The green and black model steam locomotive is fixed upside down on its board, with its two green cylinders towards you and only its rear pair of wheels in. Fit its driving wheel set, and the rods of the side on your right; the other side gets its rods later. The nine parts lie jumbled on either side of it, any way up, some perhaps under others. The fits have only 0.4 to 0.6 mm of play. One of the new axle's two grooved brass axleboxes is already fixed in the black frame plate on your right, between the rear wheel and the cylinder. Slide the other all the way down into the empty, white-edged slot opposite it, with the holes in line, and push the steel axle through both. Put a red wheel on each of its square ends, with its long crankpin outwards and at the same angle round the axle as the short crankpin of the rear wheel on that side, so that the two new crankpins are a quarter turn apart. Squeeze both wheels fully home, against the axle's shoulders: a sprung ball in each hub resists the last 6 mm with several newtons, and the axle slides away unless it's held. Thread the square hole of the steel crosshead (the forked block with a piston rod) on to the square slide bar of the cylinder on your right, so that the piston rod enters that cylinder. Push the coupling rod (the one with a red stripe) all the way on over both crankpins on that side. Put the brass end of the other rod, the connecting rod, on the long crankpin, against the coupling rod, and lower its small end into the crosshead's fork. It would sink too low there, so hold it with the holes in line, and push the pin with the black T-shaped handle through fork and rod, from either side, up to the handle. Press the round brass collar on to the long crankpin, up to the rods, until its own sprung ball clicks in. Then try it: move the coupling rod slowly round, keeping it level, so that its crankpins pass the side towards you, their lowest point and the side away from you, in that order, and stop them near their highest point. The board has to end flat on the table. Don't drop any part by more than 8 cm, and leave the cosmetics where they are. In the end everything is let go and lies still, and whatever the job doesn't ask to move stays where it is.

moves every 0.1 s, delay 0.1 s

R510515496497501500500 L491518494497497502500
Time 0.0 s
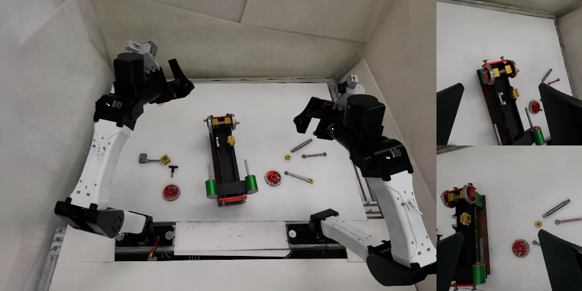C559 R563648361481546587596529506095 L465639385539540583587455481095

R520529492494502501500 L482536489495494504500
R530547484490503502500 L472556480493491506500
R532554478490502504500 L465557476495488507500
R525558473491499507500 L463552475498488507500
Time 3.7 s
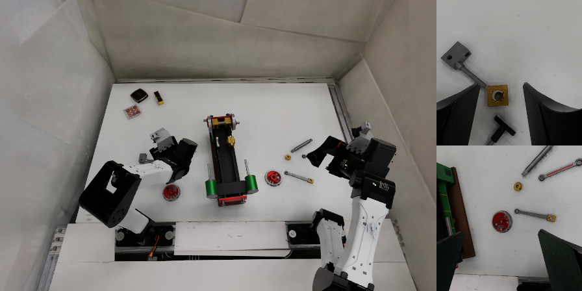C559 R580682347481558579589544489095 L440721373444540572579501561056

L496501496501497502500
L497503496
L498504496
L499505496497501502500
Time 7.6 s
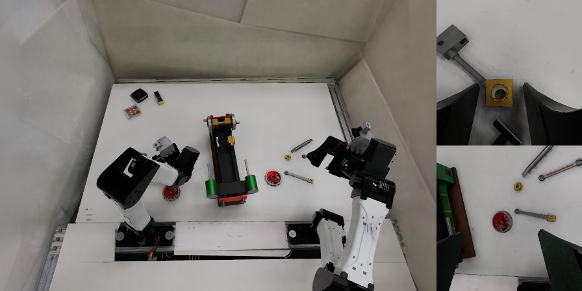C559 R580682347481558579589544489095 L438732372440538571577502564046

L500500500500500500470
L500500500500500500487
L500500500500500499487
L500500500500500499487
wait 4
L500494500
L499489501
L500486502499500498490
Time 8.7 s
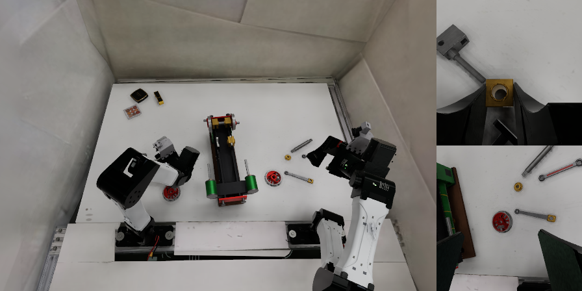C559 R580682347481558579589544489095 L438732372440538571577502564030

L501485505499500497490
L502488508497499495490
L504490512496499494490
L506490515496498492490
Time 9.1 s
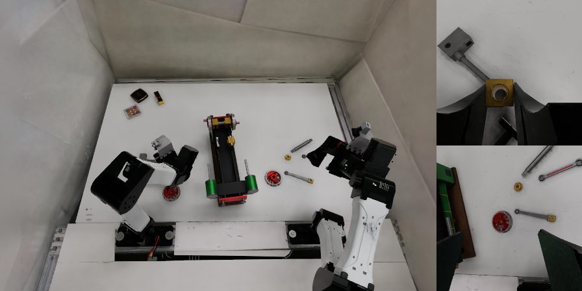C559 R580682347481558579589544489095 L438730372440541569577503564030

L507490515496499490490
L506491514496498490490
L505491513496498489490
L505490513496498489490
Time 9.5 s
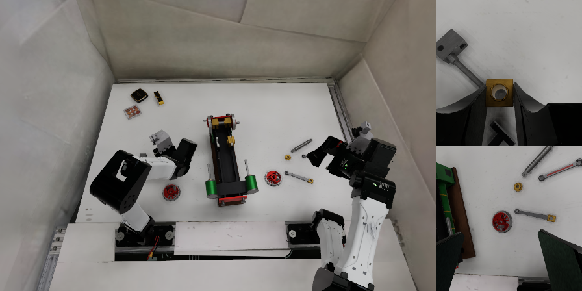C559 R580682347481558579589544489095 L438729375442547566576501566030

L505490512496498489490
L505489512496498489490
L506488511496498488490
L506486511496498488490
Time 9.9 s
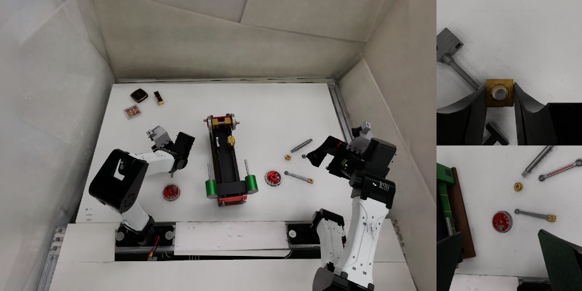C559 R580682347481558579589544489095 L438728377445556561574499568030

L505486511496497488490
L505485510497497488490
L505484509497497488490
L504484507497497488490
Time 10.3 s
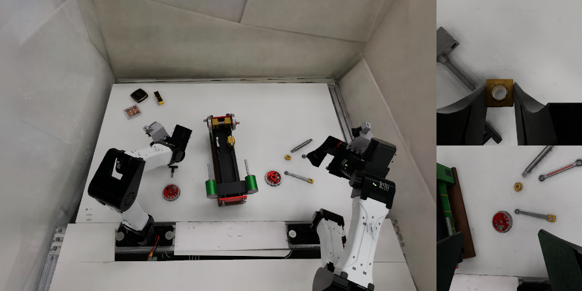C559 R580682347481558579589544489095 L439727378448564556571496570030

L504483506497496488490
L504482506497496487490
L504481506497495487490
L504481506497495486490
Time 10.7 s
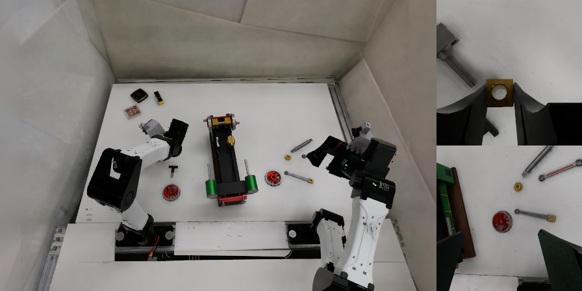C559 R580682347481558579589544489095 L438725379452571551567493574030

L504481505496495486490
L504482504496494485490
L505483503495494484490
L505485502495493484490
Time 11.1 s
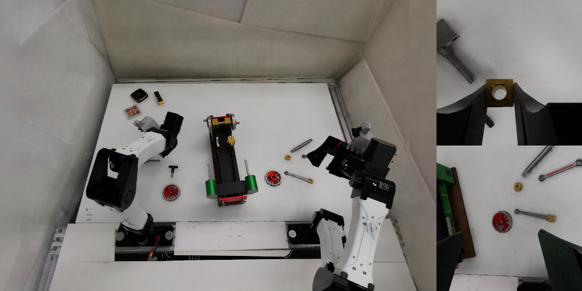C559 R580682347481558579589544489095 L438723380456578545563490577030

L505487501494493483490
L505489501494493483490
L505492501493492483490
L506495501493492483490
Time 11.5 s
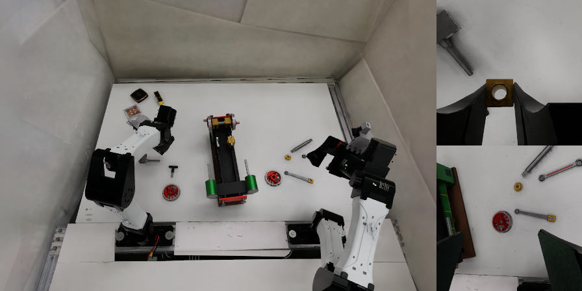C559 R580682347481558579589544489095 L437720380464585539555486582030

L507497500492492483490
L507498500492492482490
L506498500493492482490
L507499502493491482490
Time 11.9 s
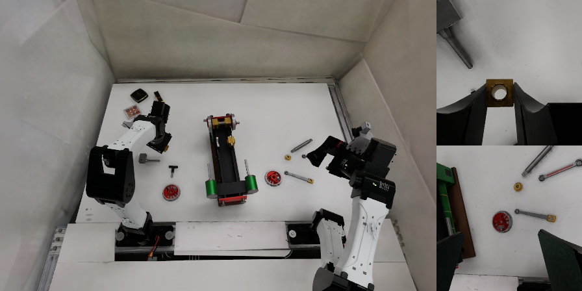C559 R580682347481558579589544489095 L437720379472591530546485588030

L507500502493491482490
L508501503493491482490
L508501503494491481490
L508502503494490481490
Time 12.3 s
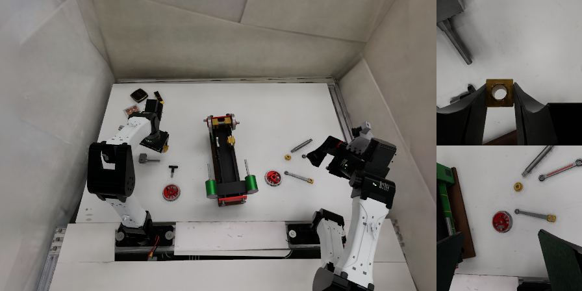C559 R580682347481558579589544489095 L437722379482596522535485592030

L508502504494490481490
L509503505494490481490
L509504505494490480490
L509503505494489480490
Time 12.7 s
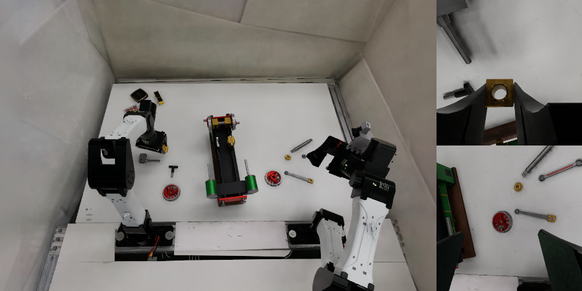C559 R580682347481558579589544489095 L436726379495599514522487597030

L508502506494488480490
L508501507494488480490
L508500508495488479490
L508499507494488479490
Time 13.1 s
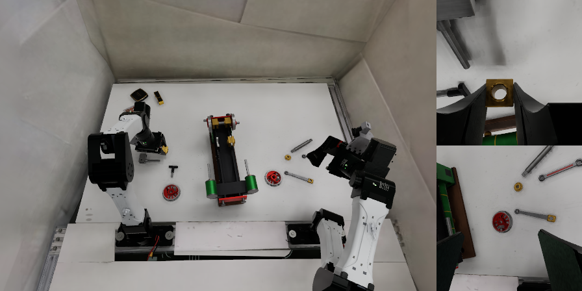C559 R580682347481558579589544489095 L436730380507599509509490599030

L508499507494487479490
L508495507496491483490
L509492506498494487490
L509489505500497490490
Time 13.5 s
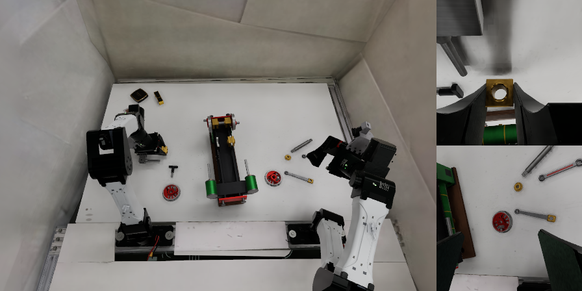C559 R580682347481558579589544489095 L435732381517598506499494600030

L509489505500498492490
L508489505500499493490
L507490505500499493490
L506491504500499494490
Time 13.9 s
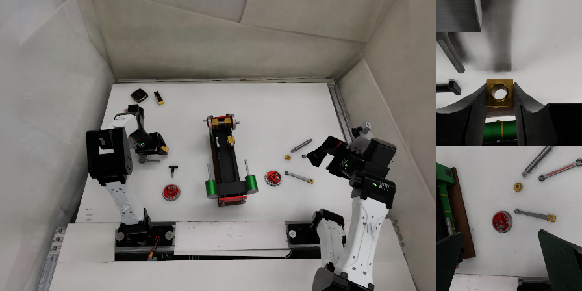C559 R580682347481558579589544489095 L436731381520598507497494600030

L504495501499499495490
L503499497498500497490
L501501497
hold
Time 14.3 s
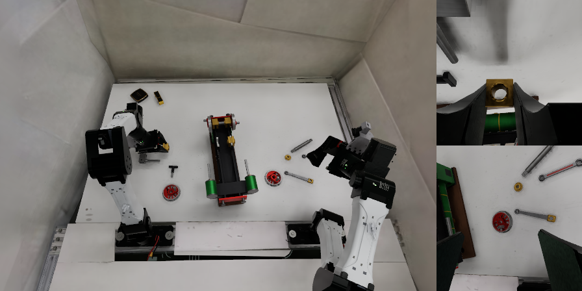C559 R580682347481558579589544489095 L437729382525597506496494600030

hold
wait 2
L498502503499497497490
L497505504498493493490
L497509504496490489490
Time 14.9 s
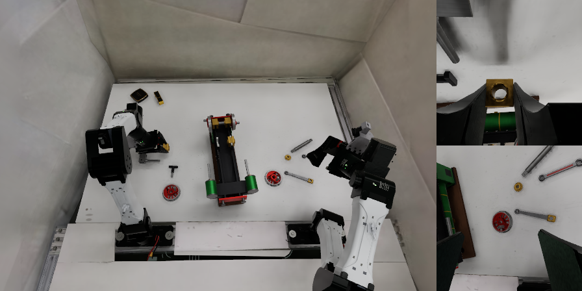C559 R580682347481558579589544489095 L437730383527596506495495600030

L498512503495489488490
L501515503497492490490
L504516503499495494490
L505511503501498496490
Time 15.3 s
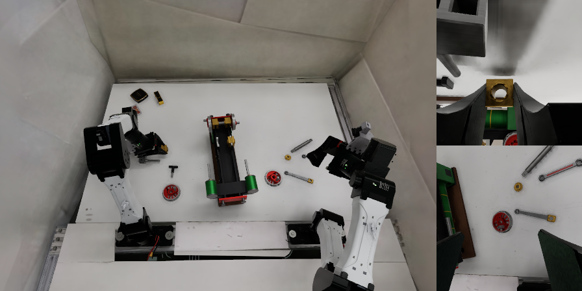C559 R580682347481558579589544489095 L435734382534594503486502599030

L504507501
L504505498
L504505497
L504505496
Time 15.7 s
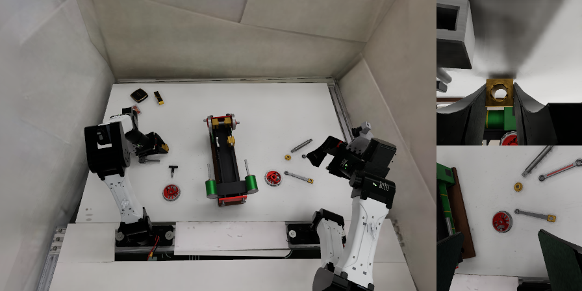C559 R580682347481558579589544489095 L435735384536593505485500599030

L503505496
L503505495
L503504496
L502502498
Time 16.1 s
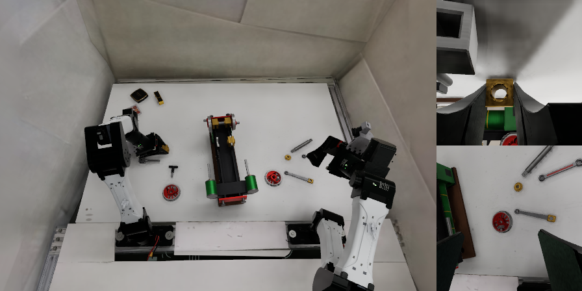C559 R580682347481558579589544489095 L436736383537593505485501599030

hold
hold
hold
L500501499500500501517
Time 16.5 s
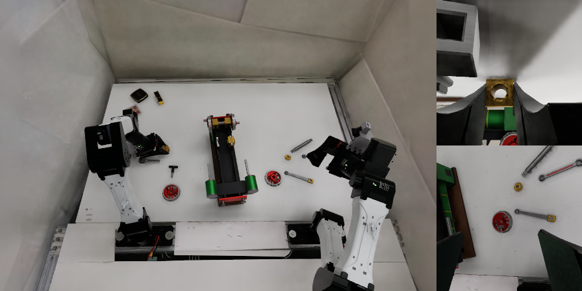C559 R580682347481558579589544489095 L436736383537593505484501599030

L500501499500500501517
L500501499500500501515
hold
L500484500
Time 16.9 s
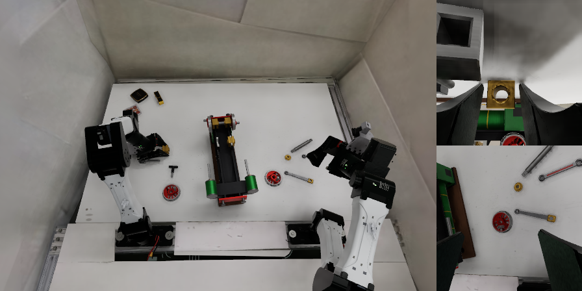C559 R580682347481558579589544489095 L436736383537593505484501599045

L501469500500502502500
L503457500505514506510
L504446503512525511510
L504445502518539516508
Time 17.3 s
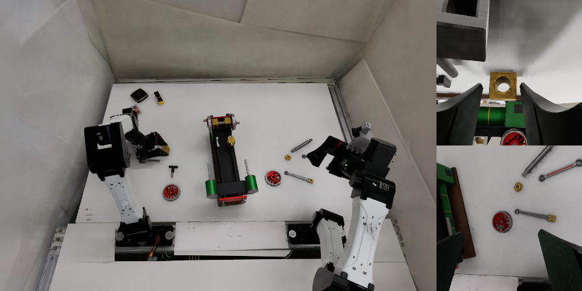C559 R580682347481558579589544489095 L437732383537593504487501599051

L504450497520548520500
L499461493519554523500
L496470492519556525500
L492482494518558526500
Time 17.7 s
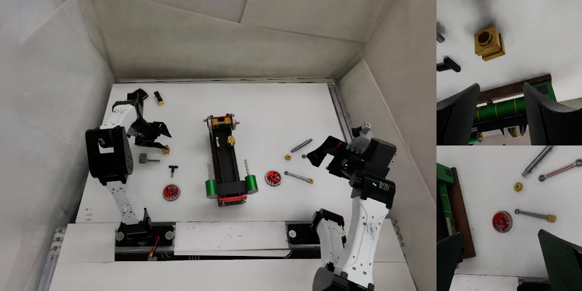C559 R580682347481558579589544489095 L441719384525596508529484595055

L490489498518558527500
L488498504518559527500
L486505511519559528500
L485507516519555527500
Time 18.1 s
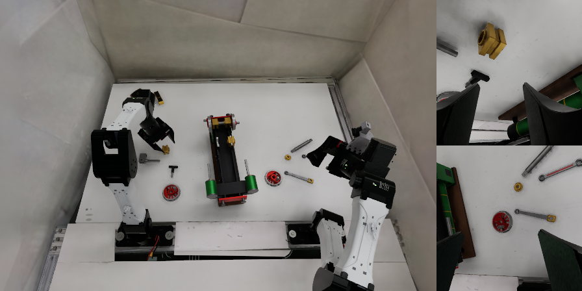C559 R580682347481558579589544489095 L442720381509599511580486558055

L485509517518551526500
L486501517515536520500
L487494517513523514500
L488488516511512509500
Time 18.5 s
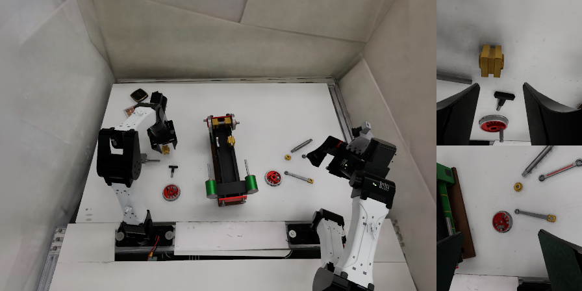C559 R580682347481558579589544489095 L441726381499598518597497522055

L491487514509507506500
L492487511507505505500
L493487510507504504500
L495488509506503503500
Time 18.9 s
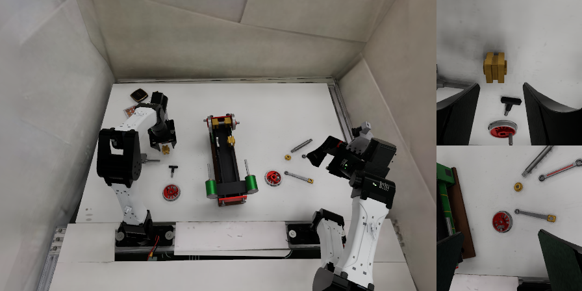C559 R580682347481558579589544489095 L440725383497598521599499517055

L497491507505501502500
L499496504
hold
hold
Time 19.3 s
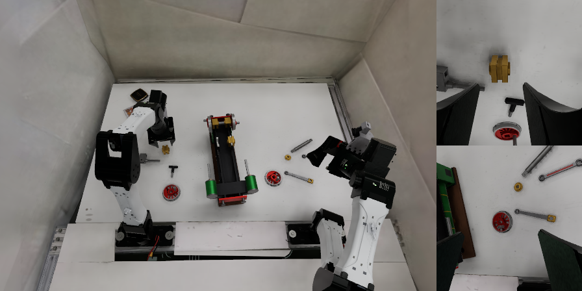C559 R580682347481558579589544489095 L439722385495596526599501516055

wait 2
L498513500498499499500
L495525501497498498500
L495531501497498498500
L496536498496499498500
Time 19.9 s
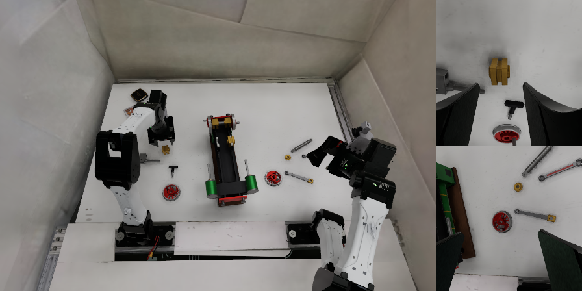C559 R580682347481558579589544489095 L439724386495596527599501516055

L497532496496499499500
L499525498497500499500
L500518499
L500515498497500498500
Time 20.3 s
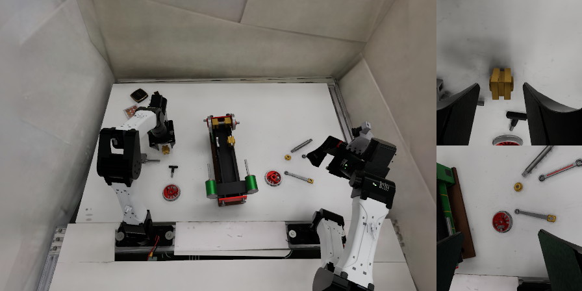C559 R580682347481558579589544489095 L438730386495596526599501517055

L500514495496500498500
L499513494496500499500
L499513494496500499500
L499513493496500499500
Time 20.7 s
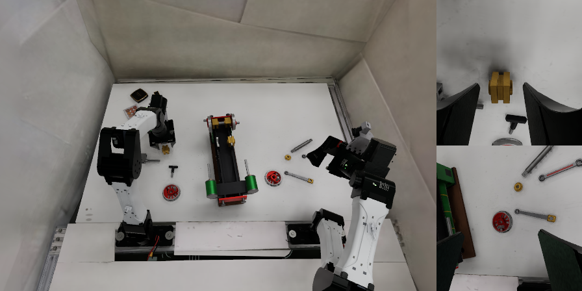C559 R580682347481558579589544489095 L438730387495596527599501517055

L499512493496500499500
L499507495497500499500
L500502499
hold
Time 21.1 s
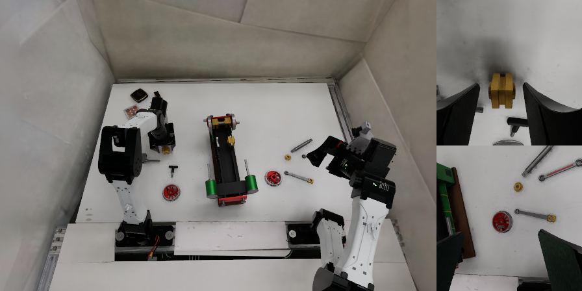C559 R580682347481558579589544489095 L438733385495597523599501517055

hold
hold
hold
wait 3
L500499501500500500460
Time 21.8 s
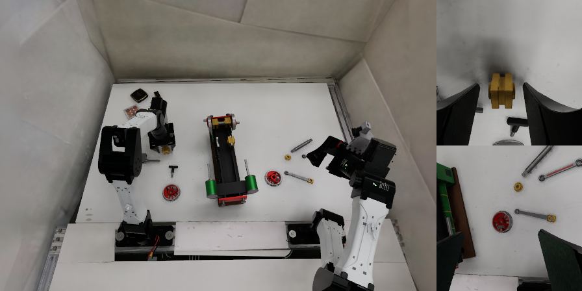C559 R580682347481558579589544489095 L438733385496597523599500517055

L500499501500500500460
L500499501500500500471
L500499501500500500487
L500499501500500500487
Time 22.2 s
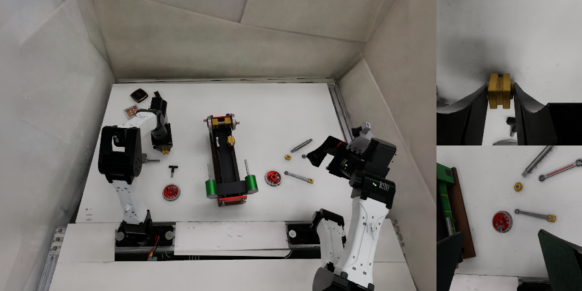C559 R580682347481558579589544489095 L438733385496597523599500516030

L500499501500500500487
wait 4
L501484501
L503470501
L513455503
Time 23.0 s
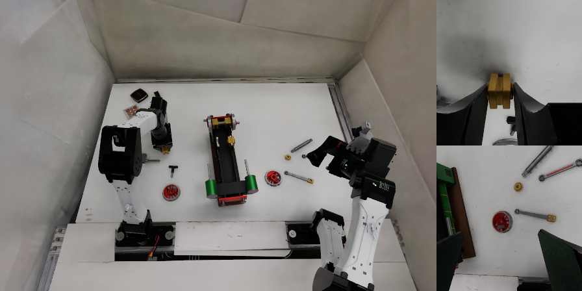C559 R580682347481558579589544489095 L438732385496597523599500516030

L523445504501501500490
L540438500
L555433495501502500490
L562434486
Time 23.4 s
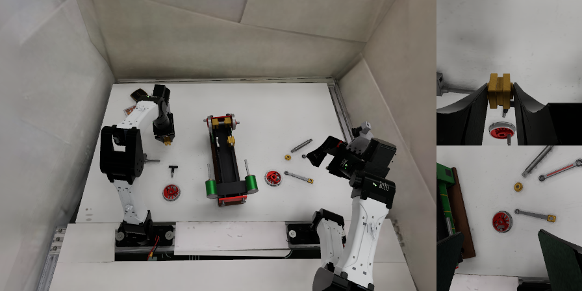C559 R580682347481558579589544489095 L447716390498597525599499513030

L561436478499499501490
L558443471497497502490
L557450468496496503490
L559462466495495504490
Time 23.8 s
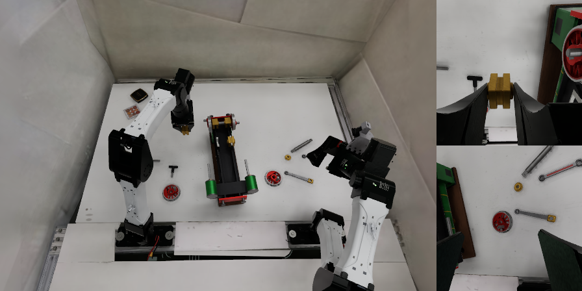C559 R580682347481558579589544489095 L469696387501596529600497507030

L560472464495495504490
L550484465495494505490
L540491469496493504490
L526503479497493504490
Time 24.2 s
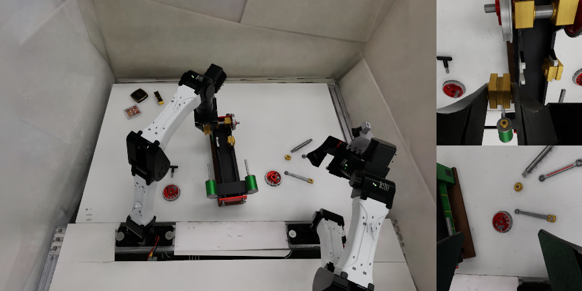C559 R580682347481558579589544489095 L490688379501597526600498505030

L518511488499493504490
L510517495500494504490
L507520498501495503490
L504522500501496502490
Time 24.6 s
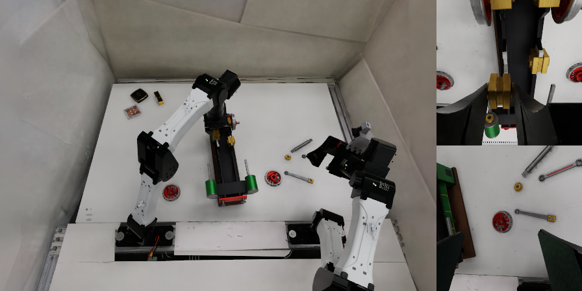C559 R580682347481558579589544489095 L494691377498597524600500508030

L504525500502497501490
L504515501503497500490
L504505502505497499490
L505495503506498498490
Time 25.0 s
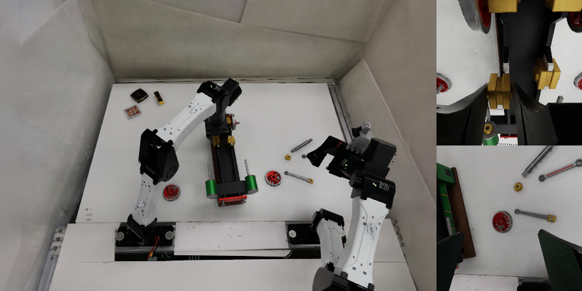C559 R580682347481558579589544489095 L494699376495598520599503510030

L504494502505498499490
L503494500505498499490
L502495499504498499490
L502495499504498499490
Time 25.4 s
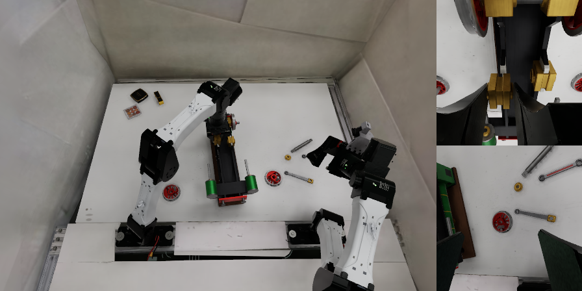C559 R580682347481558579589544489095 L495699377495597522599502510030

L502495499503499499490
L501495500
L499495500
L497496500
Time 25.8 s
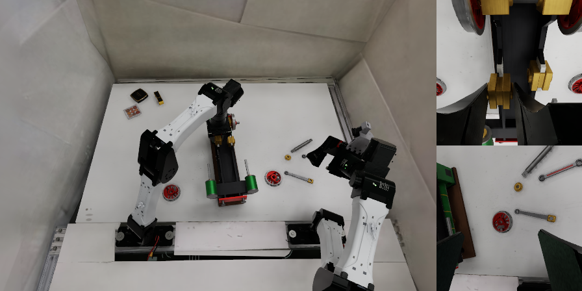C559 R580682347481558579589544489095 L496699377496597524599501511030

L497496500
L498498500
hold
hold
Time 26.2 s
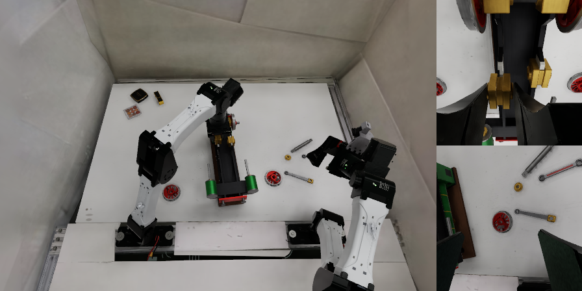C559 R580682347481558579589544489095 L495698377496597525599501511030

hold
L498503501
L498504503499499500490
L498506503
L499507503
L499507503
L499506503
L499506503
L499506503
L499505502
L499504502
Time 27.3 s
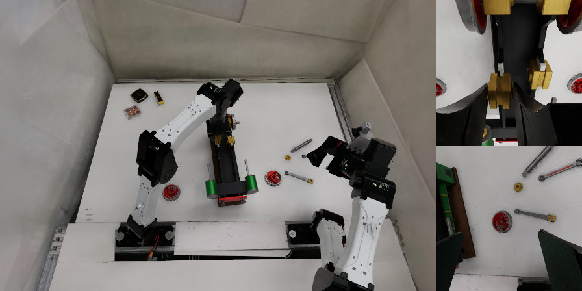C559 R580682347481558579589544489095 L495699377496597525599501512030

L500504501
L501504500
L501504499
L501503499
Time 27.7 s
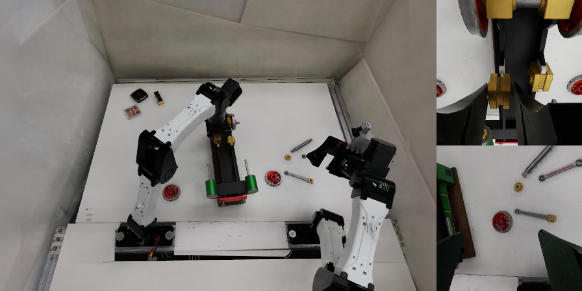C559 R580682347481558579589544489095 L495699377496597525599501512030

L501503499
L501502499
L501502499
L501502499
L500502499
L500502499
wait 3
L501500499
L502502498500502500490
L502503498
L502504498
L502503498
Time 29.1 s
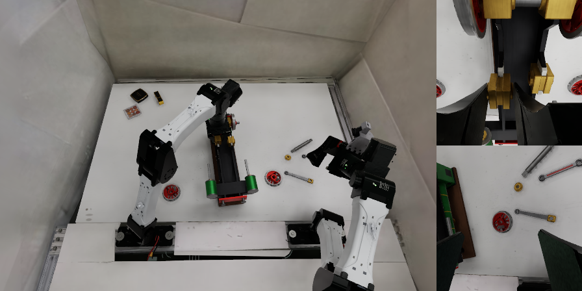C559 R580682347481558579589544489095 L495700377496597524599501512030

L502501498
L500500499
L499500499
L498501499
